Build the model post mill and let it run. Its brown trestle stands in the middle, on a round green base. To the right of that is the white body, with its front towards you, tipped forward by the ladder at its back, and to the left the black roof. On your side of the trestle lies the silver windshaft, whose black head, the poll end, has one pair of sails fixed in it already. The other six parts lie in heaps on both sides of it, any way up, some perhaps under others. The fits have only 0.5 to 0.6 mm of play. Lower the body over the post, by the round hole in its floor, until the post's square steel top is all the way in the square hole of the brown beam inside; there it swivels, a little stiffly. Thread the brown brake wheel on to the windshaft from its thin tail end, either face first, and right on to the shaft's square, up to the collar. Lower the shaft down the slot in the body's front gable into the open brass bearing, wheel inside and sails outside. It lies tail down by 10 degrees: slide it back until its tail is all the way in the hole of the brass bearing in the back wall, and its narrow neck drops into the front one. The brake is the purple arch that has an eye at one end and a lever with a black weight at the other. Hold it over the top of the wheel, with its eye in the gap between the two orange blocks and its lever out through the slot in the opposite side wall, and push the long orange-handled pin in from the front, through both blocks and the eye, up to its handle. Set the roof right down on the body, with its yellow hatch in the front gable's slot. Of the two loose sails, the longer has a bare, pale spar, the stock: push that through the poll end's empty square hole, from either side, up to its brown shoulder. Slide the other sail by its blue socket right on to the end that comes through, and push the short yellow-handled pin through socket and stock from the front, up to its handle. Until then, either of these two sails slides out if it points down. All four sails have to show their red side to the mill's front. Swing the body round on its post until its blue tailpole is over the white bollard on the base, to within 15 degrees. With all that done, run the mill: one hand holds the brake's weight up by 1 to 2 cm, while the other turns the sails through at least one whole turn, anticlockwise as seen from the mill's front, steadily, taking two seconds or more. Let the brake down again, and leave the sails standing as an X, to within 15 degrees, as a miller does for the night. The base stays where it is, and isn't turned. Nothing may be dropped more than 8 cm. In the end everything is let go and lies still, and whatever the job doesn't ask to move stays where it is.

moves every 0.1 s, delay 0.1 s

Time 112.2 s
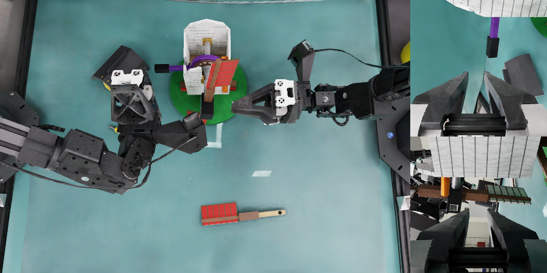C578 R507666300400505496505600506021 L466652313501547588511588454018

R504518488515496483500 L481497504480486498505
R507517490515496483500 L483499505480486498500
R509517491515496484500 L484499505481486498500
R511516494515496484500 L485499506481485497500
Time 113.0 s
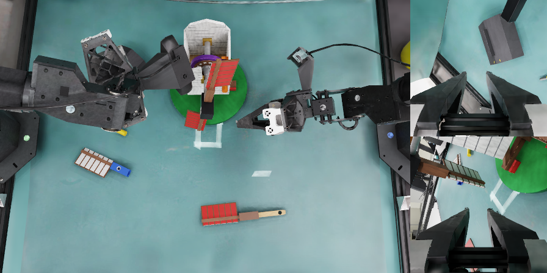C578 R513677297411545497540581543021 L453653317476581554535559428023

R519510507515497484500 L489500508482485496500
R520507509515497484500 L490503508482485496500
R520505510515496484500 L491505508482485495500
R520501511515496484500 L494509509482486494500
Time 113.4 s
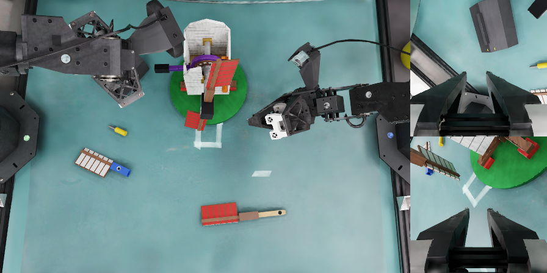C578 R520680300422562503552562558021 L448655320470590531550543425023

R520498512515496484500 L497511509482487492500
R520492513515496484500 L500516511483486490500
R522490513514496485500 L501519514484486489500
R524486514514496484500 L501525517485485488500
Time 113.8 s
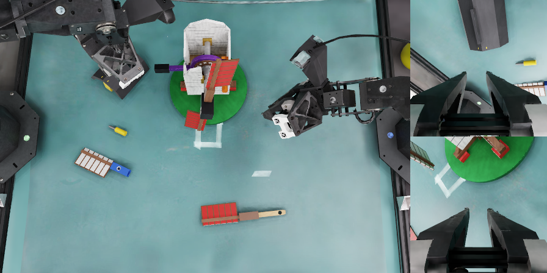C578 R528679304435575512559539570021 L447659324477597507566521428023

R525484515515495484500 L500530521486484488500
R524482513513495485500 L499530519489486491500
R521483510510496487500 L498525515493489493500
R518486508507498490500 L498520510495493495500
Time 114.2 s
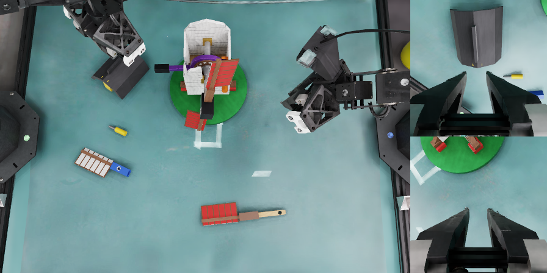C578 R537673309450584521560516579021 L447668330489599492579504439023

R512488506505498493500 L499516507496495496500
R509490504504498495500 L499510504497497498500
R508492504503499495500 L500507501
R506492503503499496500 L500505499
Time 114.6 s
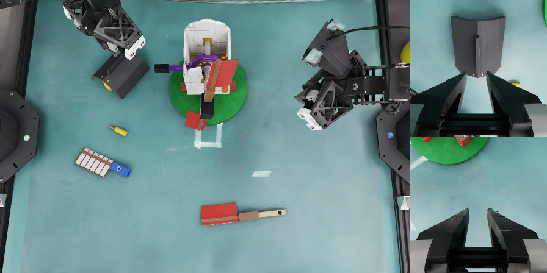C578 R542670310456586525559507581021 L447670332492599489582501443023

R505493503503499496500 L500505499
R504493503502499497500 L499505500
R504494503502499497500 L500505499
R504493503502500497500 L499504500
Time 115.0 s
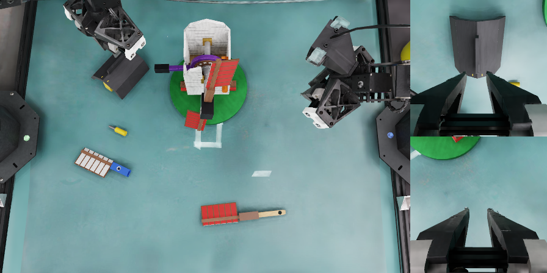C578 R545669311459587526558503582021 L447671332492599489582500442023

R502494503
R500496502
R498498501
R498498501
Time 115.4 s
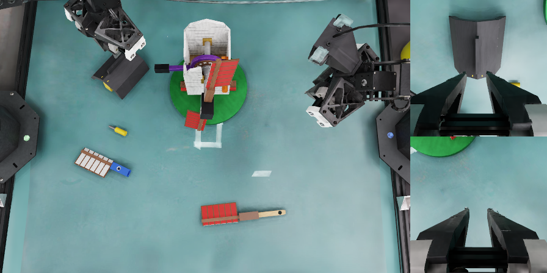C578 R546668311461588527558501581021 L447672332492599488582500443023

R497498501
R497498501
R498499501
hold
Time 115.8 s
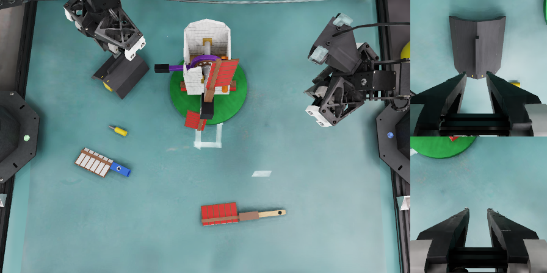C578 R545667312460588527558501581021 L447672332492599488582500443023

hold
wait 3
L500506499
L500512499
L500518498
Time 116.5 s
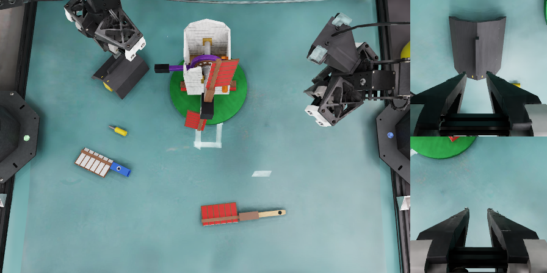C578 R545667312461588527558501581021 L447674332492599488582500443023

L500519498
L500517497
L500512497
L501510497
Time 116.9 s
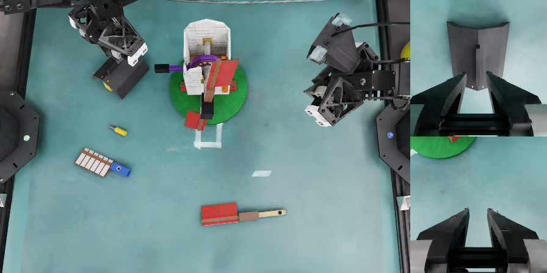C578 R545667312461588527558501581021 L446679332492599488582500443023

L501509497
L501509496
L500509496
L501509496
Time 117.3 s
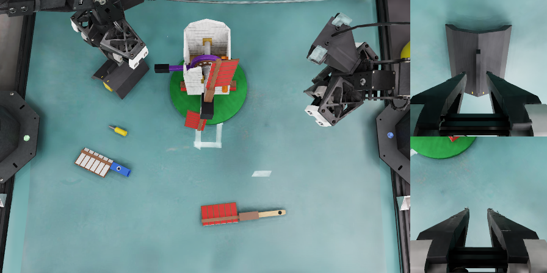C578 R545667312461588527558501581021 L446682332492599488582500443023

L501507497
L501504497
L501502496
L501501496
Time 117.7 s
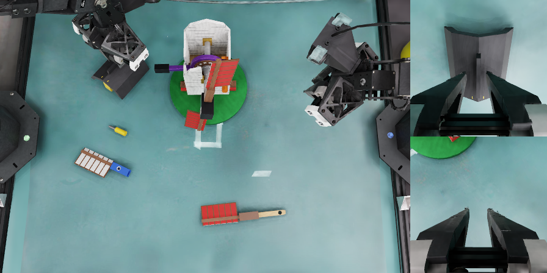C578 R545667312461588527558501581021 L446684332492599488583500444023

L501501496
L501501497
L501500498
hold
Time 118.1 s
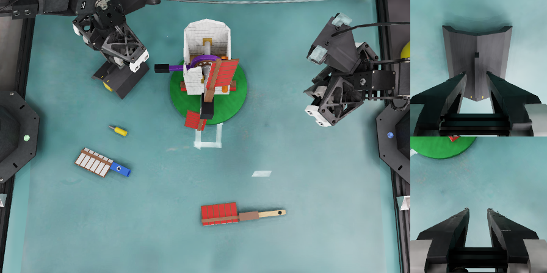C578 R545667312461588527558501581021 L446684331492599488582500443023

hold
hold
L500500500501501500477
L500500500501501500477
L500500500501500500489
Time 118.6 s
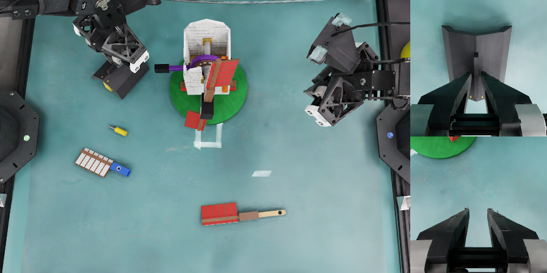C578 R545667312461588527558501581021 L446684331492599488582500443008

hold
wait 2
L500491501
L500482501
L500474501
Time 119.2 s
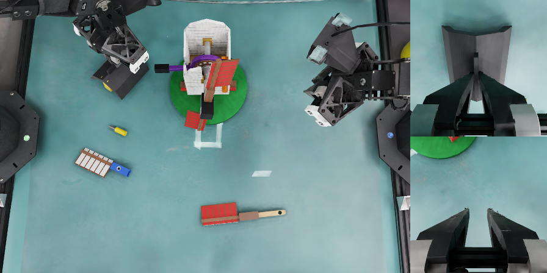C578 R545667312461588527558501581021 L445683330490599488582501442004

L503469503
L505477504501499497496
L505485504501499497496
L505491504501499497496
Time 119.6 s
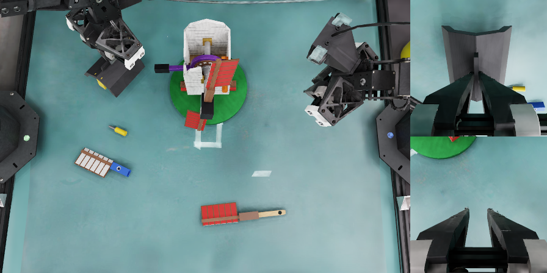C578 R545667312461588527558501581021 L445677330490599488581501442004

L505492505
L505492504
L505492504
L503494503
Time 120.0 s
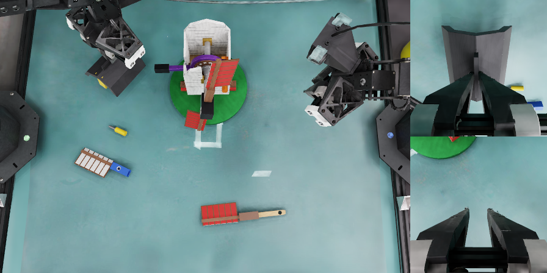C578 R545667312461588527558501581021 L446676330492599488581500442004

L501497503
L501498502
hold
hold
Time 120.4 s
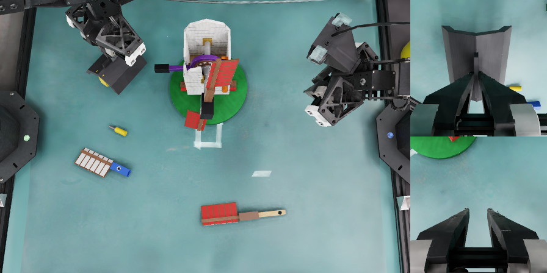C578 R545667312461588527558501581021 L446675331493599488582499442004

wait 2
R501501503503501499500 L503489500500497501496
R502503507506504497500 L506478499499493502496
R501502509510505497500 L509468499499491502496
R500500510512505498500 L510463498499490501496
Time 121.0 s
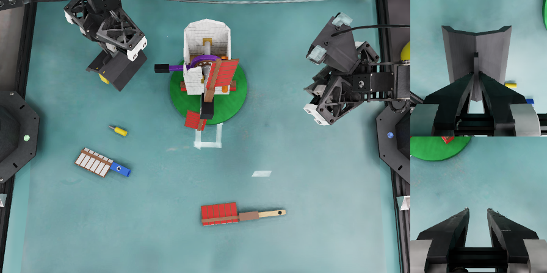C578 R546668314464587534562495578021 L448669331492599487586500449004

R499498512513504498500 L512460498499490501496
R500498508509502498500 L508474498499494501496
R497496508509502500500 L510475499500494501496
R495493509511503502500 L514470500501492500496
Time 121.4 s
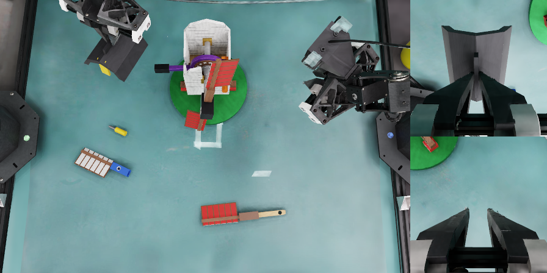C578 R546667317467582546565485574021 L451658332493599486591501459004

R493491510513504504500 L518465500501491500496
R495493506509502502500 L513478498501495500496
R492492505509501503500 L516480497500495501496
R490489506511502505500 L521477498501493501496
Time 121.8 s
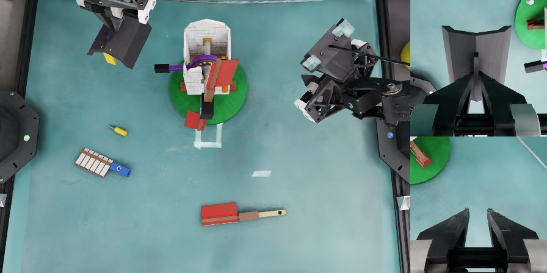C578 R544665320466576556569479570021 L455647333495599487595500468004

R488487506513502507500 L526473498501492501496
R492490504509500504500 L519483497500496501496
R490489503508499505500 L522486496500496502496
R488486502509500508500 L528484495500493502496
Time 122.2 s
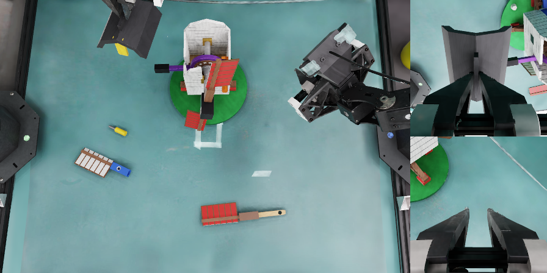C578 R541662321462567564571477566021 L462638333497599488597500477004

R485484501511500510500 L533480493501492501496
R489488500508499506500 L524488494501496501496
R489488499508499507500 L525490492501496501496
R487485497508498509500 L531489492501494500496
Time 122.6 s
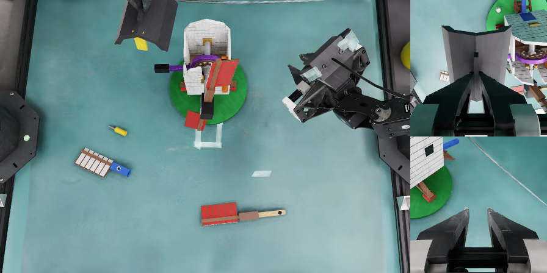C578 R536658321456556570573477564021 L471631332498599489599501486004

R484482495509497511500 L537486490501493500496
R489487497507498507500 L526492490500496500496
R488486495507498508500 L527498488500497500496
R485483493507497511500 L533501486500495500496
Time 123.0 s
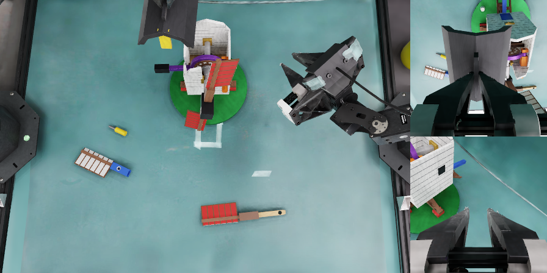C578 R532654320449546573574480564021 L481627331500600491600500494004

R483482490507495512500 L537503483499495500496
R480479486507493515500 L534506481
R479477483507493517500 L529508483499498500496
R485483487506494512500 L518508489
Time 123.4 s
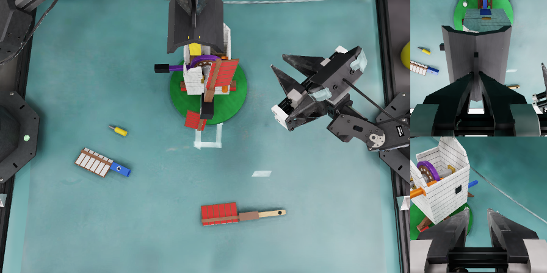C578 R526648317439532572573488567021 L492627327501600490600499501004

R487484487505494510500 L508505493
R488485487504495510500 L503503495
R489485486504494510500 L502503496
R491487488503495508500 L502503496
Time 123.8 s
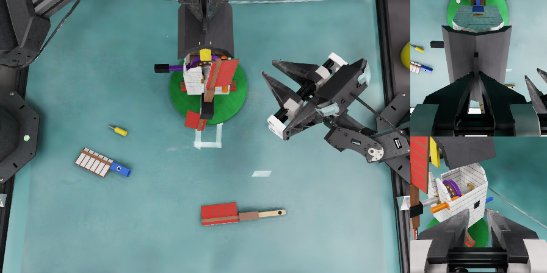C578 R520643311430520568569495572021 L495628326502599490600498502004

R493489490503496507500 L502503496
R494491491502497506500 L502502496
R495491492502497506500 L501501497
R496492493501497505500
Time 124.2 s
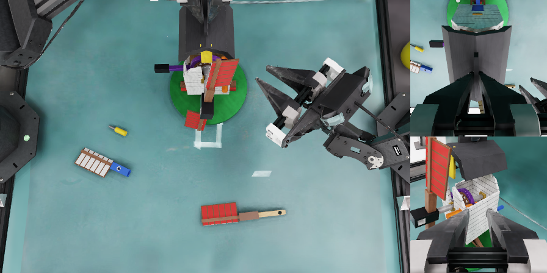C578 R518641308426514565566498575021 L496628325501599490600499501004

R496492493501497505500
R496493492501497505500
R497493494501498504500
R499495496501499503500
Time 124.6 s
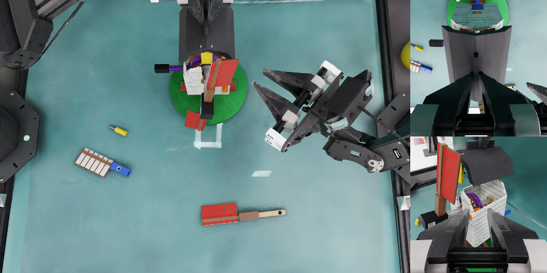C578 R517640306423511563563500578021 L496628325501599490600499501004

R500496499
R500497500
R500496500
R501497500
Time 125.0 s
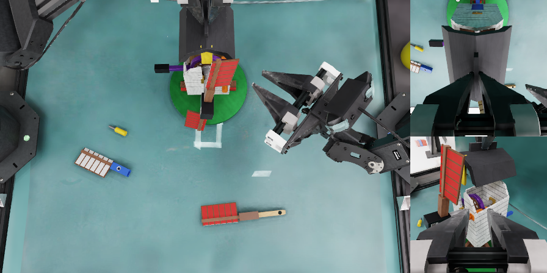C578 R516639306423510562563501578021 L496628325501599490600499501004

R501498500
R501498500
hold
hold
